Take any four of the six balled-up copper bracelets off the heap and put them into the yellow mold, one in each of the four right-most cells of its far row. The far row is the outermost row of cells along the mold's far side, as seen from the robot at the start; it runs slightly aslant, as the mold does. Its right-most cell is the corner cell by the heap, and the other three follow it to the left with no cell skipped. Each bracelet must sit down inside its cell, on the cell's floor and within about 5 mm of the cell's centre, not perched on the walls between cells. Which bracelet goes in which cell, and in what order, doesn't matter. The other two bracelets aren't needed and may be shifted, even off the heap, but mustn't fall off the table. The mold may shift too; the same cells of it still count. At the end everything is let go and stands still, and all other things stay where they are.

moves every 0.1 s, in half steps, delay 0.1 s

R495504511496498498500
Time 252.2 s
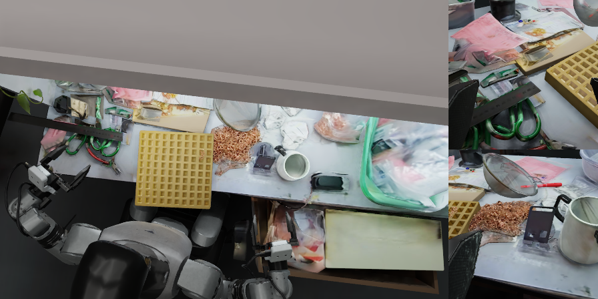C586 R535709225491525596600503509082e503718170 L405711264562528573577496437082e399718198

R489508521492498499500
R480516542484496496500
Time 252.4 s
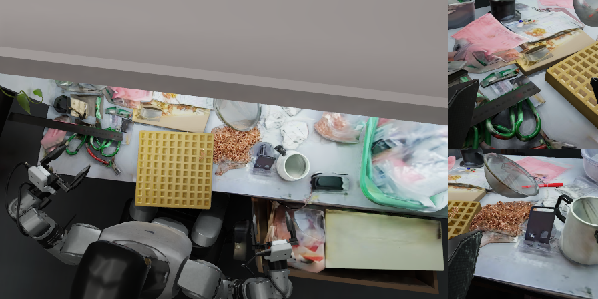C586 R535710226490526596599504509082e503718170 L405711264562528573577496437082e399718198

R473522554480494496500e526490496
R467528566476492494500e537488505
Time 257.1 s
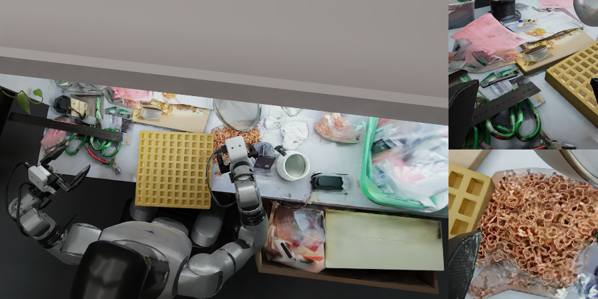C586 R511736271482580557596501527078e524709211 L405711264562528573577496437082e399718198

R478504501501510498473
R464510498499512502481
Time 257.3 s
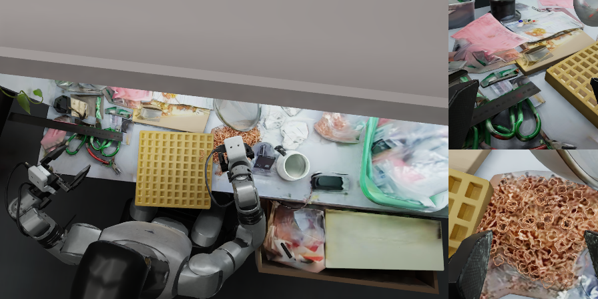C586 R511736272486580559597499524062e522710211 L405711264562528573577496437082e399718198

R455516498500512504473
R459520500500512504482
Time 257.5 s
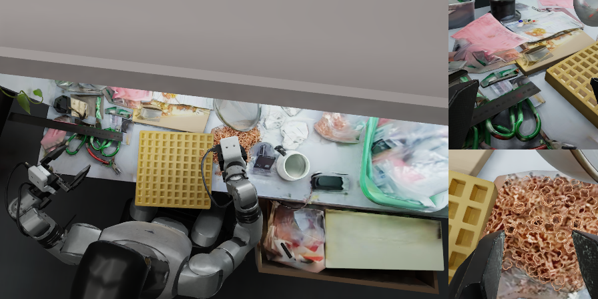C586 R507738272488580559598499521045e520712212 L405711264562528573577496437082e399718198

R473518506499510502481
R485514509500510500489
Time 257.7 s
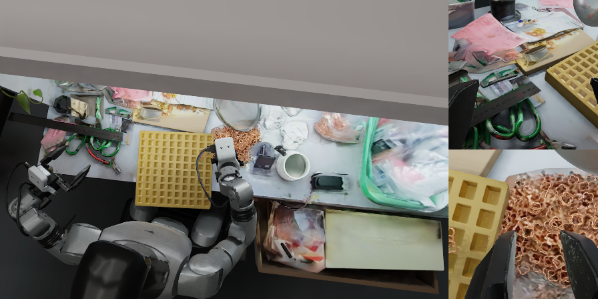C586 R504740272490580560599500517029e516714212 L405711264562528573577496437082e399718198

R495508507500506500494e507496499
R496504505e512494497
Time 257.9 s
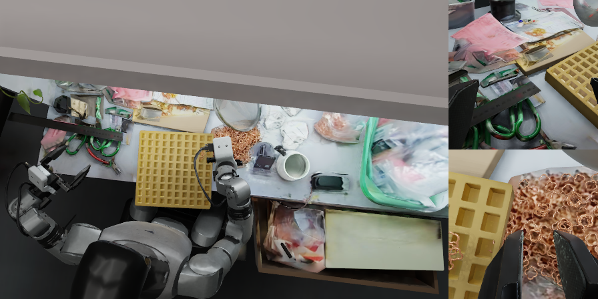C586 R503741272492580560599500514022e515715212 L405711264562528573577496437082e399718198

R491502501
R484498502
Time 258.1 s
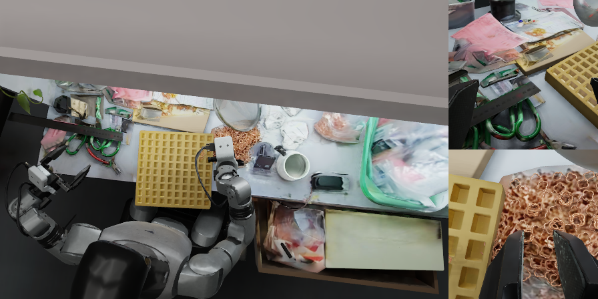C586 R504741273494580560599498512021e516714212 L405711264562528573577496437082e399718198

R488498502
R491498501
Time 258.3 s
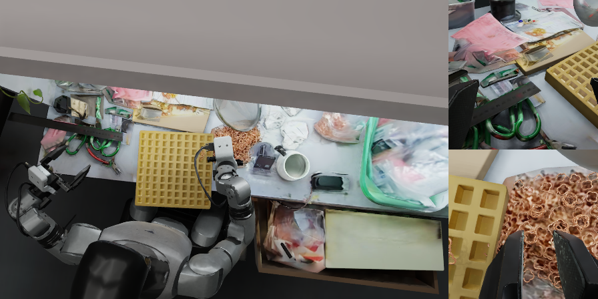C586 R504741273493580560599499513021e516714212 L405711264562528573577496437082e399718198

R491498501
R491498501
R491498501
R491498501
R491498501
R491498501
R493498501
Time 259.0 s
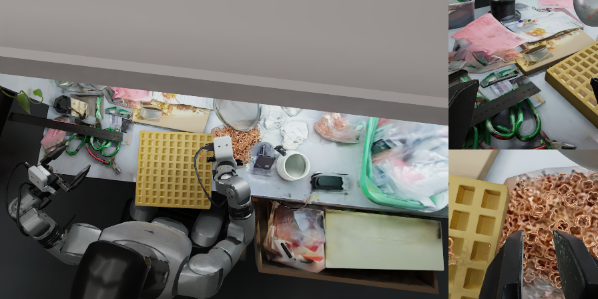C586 R503741273493580560599499513021e516714212 L405711264562528573577496437082e399718198

R496498500
R496498500
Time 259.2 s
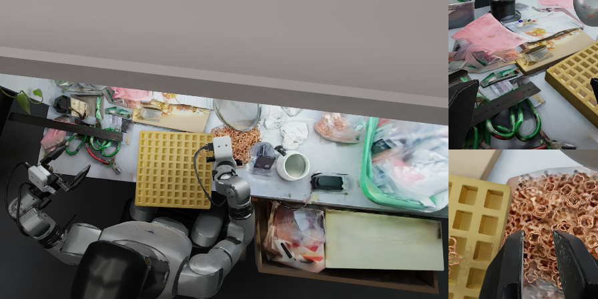C586 R503741273492580560599500513021e516714212 L405711264562528573577496437082e399718198

hold
hold
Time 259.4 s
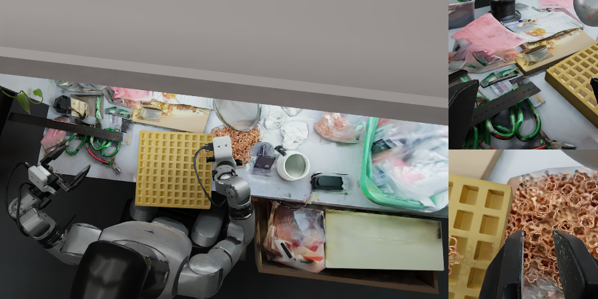C586 R503741273492580560599500513021e516714212 L405711264562528573577496437082e399718198

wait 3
R498506504
R498516504
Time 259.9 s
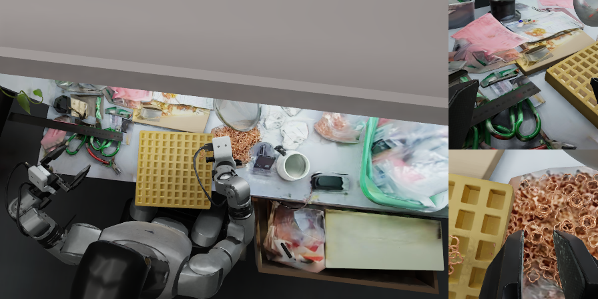C586 R502741273491580560599500514021e516714212 L405711264562528573577496437082e399718198

R501524503
R506528501
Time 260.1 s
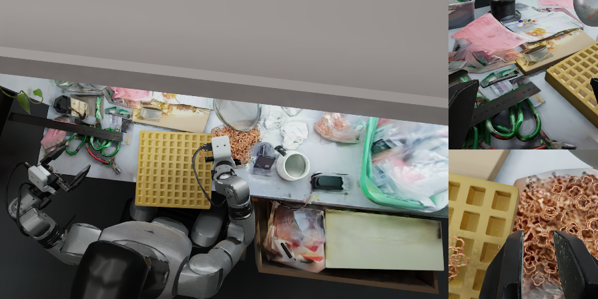C586 R502742273490579560599502515021e517714211 L405711264562528573577496437082e399718198

R504520500e519490491
R504512500e520488493
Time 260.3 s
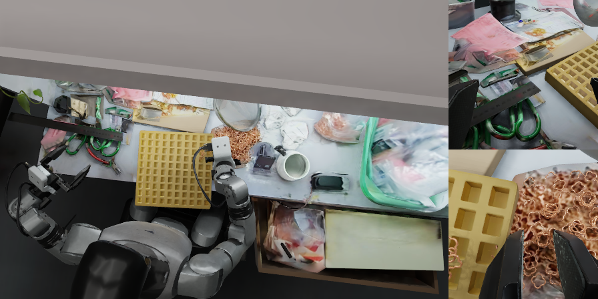C586 R502745273491579560599501514021e518714210 L405711264562528573577496437082e399718198

R501508498498500499485
R495502502499500502485
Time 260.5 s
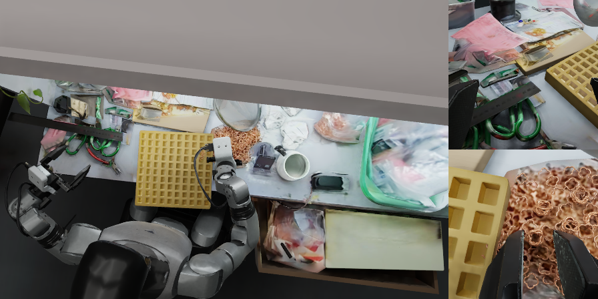C586 R503746273492580560599500514017e519713210 L405711264562528573577496437082e399718198

R502502501500500500493
hold
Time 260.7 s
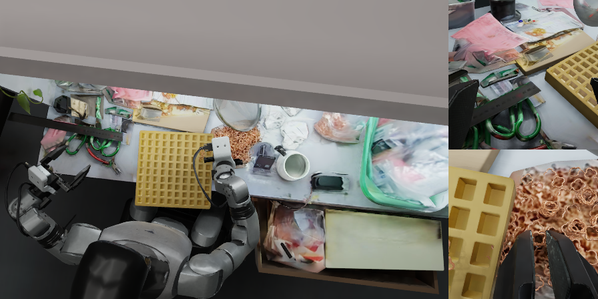C586 R502746273491580560599500514011e519713210 L405711264562528573577496437082e399718198

hold
hold
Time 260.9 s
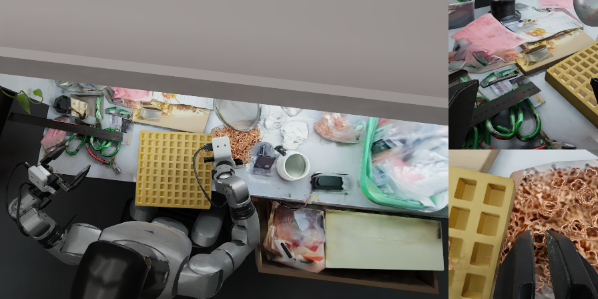C586 R502746273491580560599500515011e520713210 L405711264562528573577496437082e399718198

R504492500
R503484499
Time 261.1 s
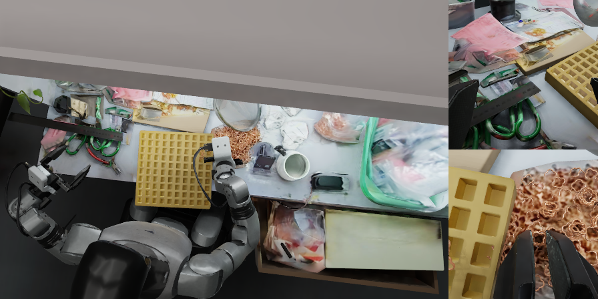C586 R502746273491580560599500515011e520713210 L405711264562528573577496437082e399718198

R495468502
R483458508
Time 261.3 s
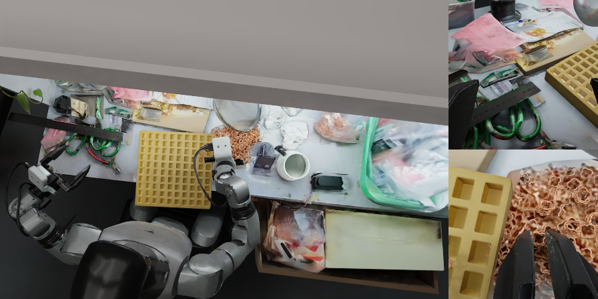C586 R503744273492580560599499514011e519713211 L405711264562528573577496437082e399718198

R471464518e494486534
R463476526e494482539
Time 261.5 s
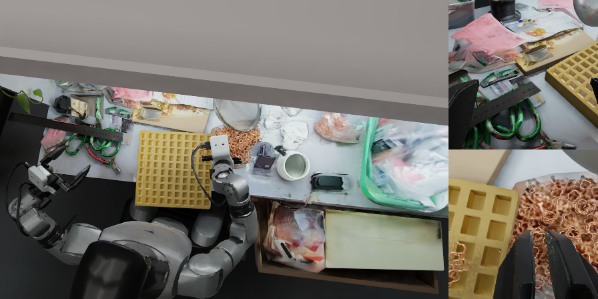C586 R501740274492579561599499514011e518712213 L405711264562528573577496437082e399718198

R460498527
R459514526
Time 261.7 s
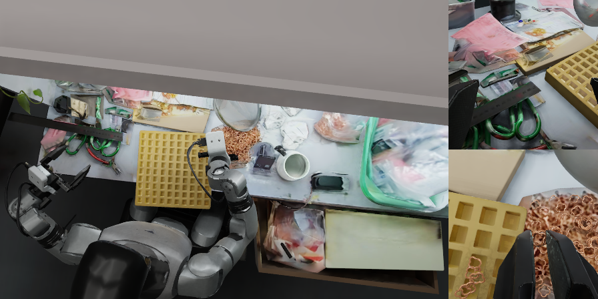C586 R498738277492579561599499515011e517711217 L405711264562528573577496437082e399718198

R475522518
R489522515
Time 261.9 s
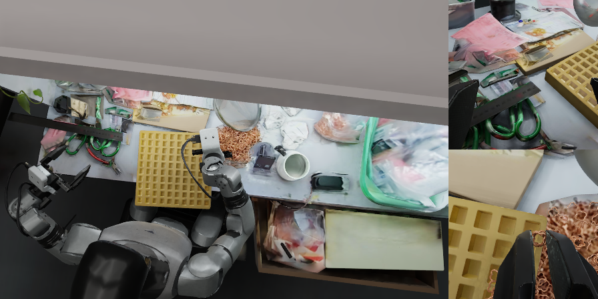C586 R493739279490580560599501515011e516711219 L405711264562528573577496437082e399718198

R499520508
R500520504
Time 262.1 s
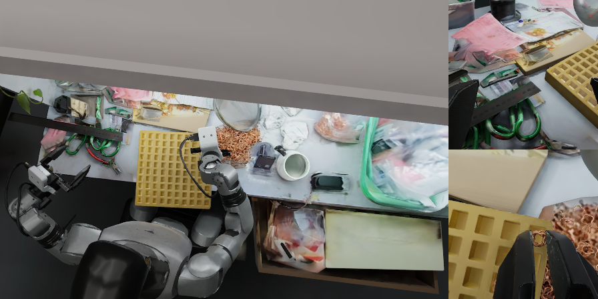C586 R493741280490580560599501515011e515711219 L405711264562528573577496437082e399718198

R501516503
R504514502
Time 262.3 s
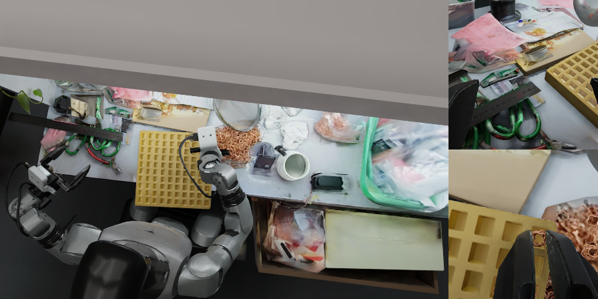C586 R492743280490580560599501515011e515711219 L405711264562528573577496437082e399718198

R504508502
R504504500
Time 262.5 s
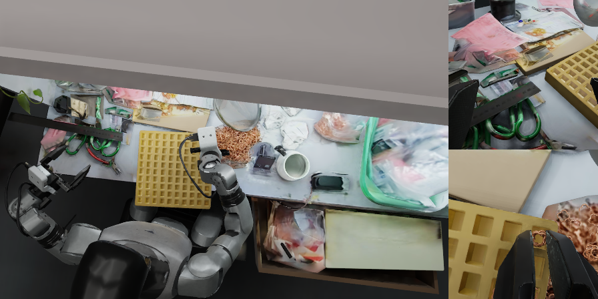C586 R492744280490580560599501515011e515711219 L405711264562528573577496437082e399718198

R504502500
hold
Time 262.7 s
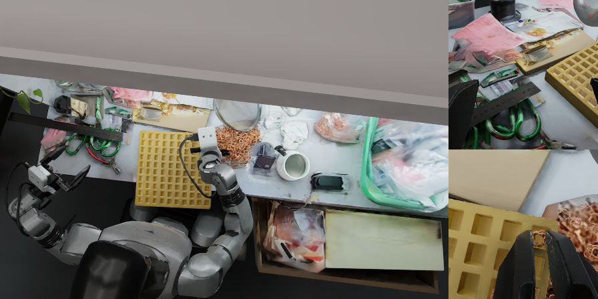C586 R492744280491580560599501515011e515711218 L405711264562528573577496437082e399718198

hold
hold
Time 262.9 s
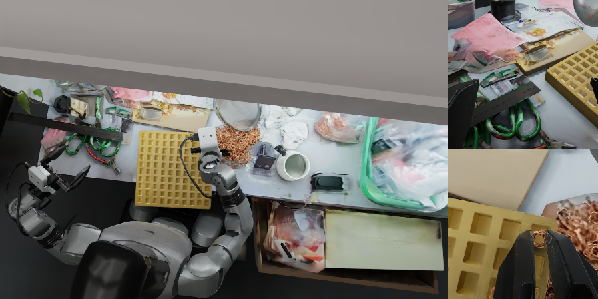C586 R492744279491580560599501515011e515711218 L405711264562528573577496437082e399718198

hold
hold
hold
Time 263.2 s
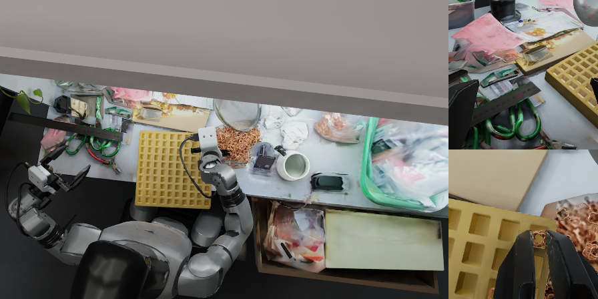C586 R493744280491580560599500515011e515711218 L405711264562528573577496437082e399718198

hold
R499500502500500500514
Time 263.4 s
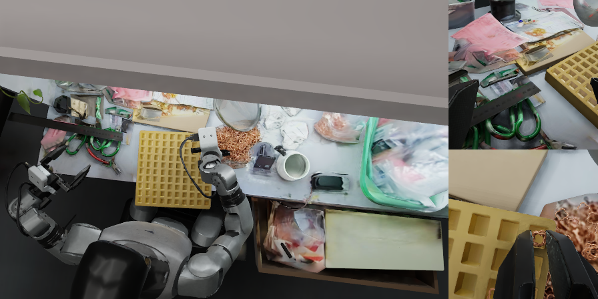C586 R493744280491580560599500514011e515711218 L405711264562528573577496437082e399718198

R499500502500500500511
R500500500500500500507
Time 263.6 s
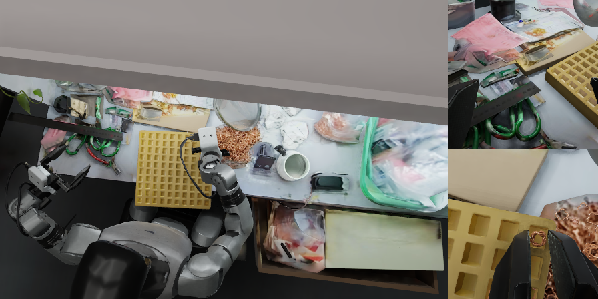C586 R493744280491580560599500515017e515711218 L405711264562528573577496437082e399718198

hold
hold
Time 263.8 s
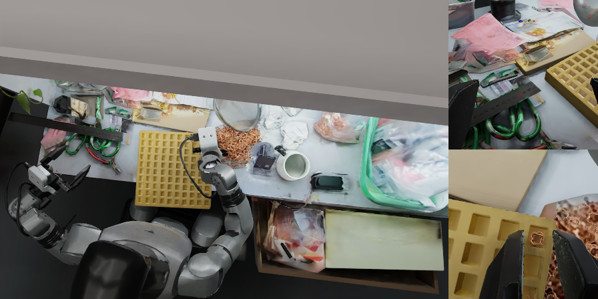C586 R493744280491580560599500515021e515711218 L405711264562528573577496437082e399718198

hold
R503490499500504500500
R506480496
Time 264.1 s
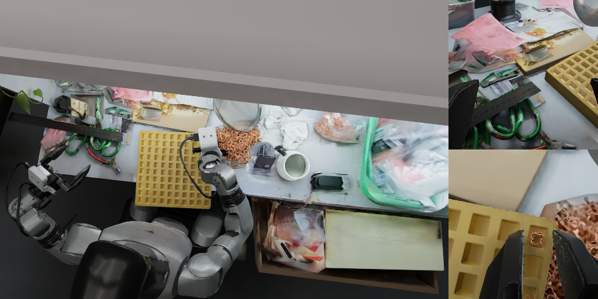C586 R493744280492580560599500514021e515712218 L405711264562528573577496437082e399718198

R516472487499508502500
R526470481499510502500
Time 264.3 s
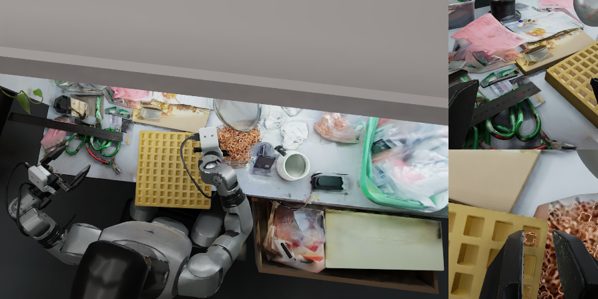C586 R494743279494579560599499512021e515712218 L405711264562528573577496437082e399718198

R541474474499514502500
R551478472501514503500
